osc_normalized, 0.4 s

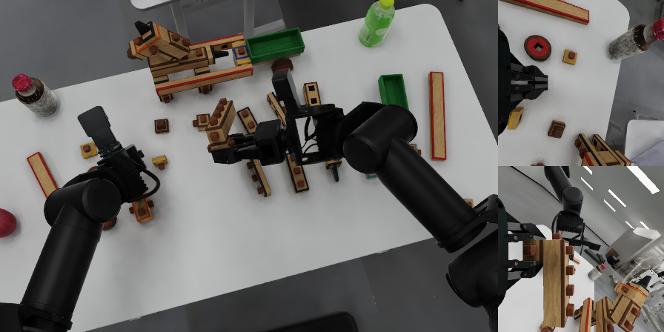R 519 30 196, 16 95 -28, 66 -32 -68, 31. L 606 243 48, 47 14 -87, 27 -96 -1, 6. Camera 239 46 1045, 27 -7 -96, -25 -97 0

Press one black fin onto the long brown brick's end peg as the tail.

[0.000, 0.000, 0.000, 0.000, 0.000, 0.000, 1.00, -0.143, -0.225, 0.370, -0.061, -0.248, -0.099, 1.00]
